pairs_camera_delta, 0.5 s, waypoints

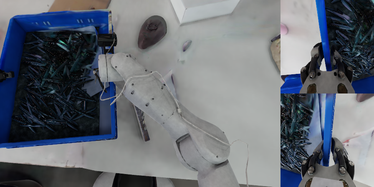R -118 -105 739, -22 -15 96, 97 -10 21, 21. L -539 -77 727, 16 -17 97, 99 -3 -16, 22. Camera 916, 0 -34 -94

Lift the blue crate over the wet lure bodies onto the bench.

R: position x=-21 y=+117 z=+108 rotation rx=+0.6 ry=+2.5 rz=+7.9 grip=-21 | L: position x=-26 y=+59 z=+129 rotation rx=+0.4 ry=+2.7 rz=+7.5 grip=-22
